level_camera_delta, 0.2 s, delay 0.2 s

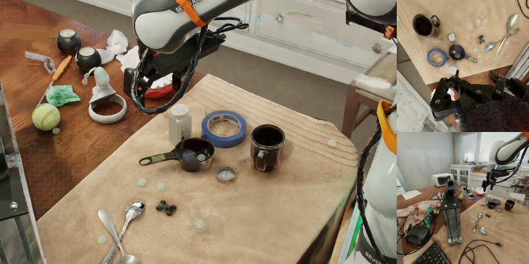R -82 892 1046, -1 100 -1, -77 -1 -63, 89. Camera 1084, 0 68 73, 100 0 0

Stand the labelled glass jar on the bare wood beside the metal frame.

R541547574501518499500
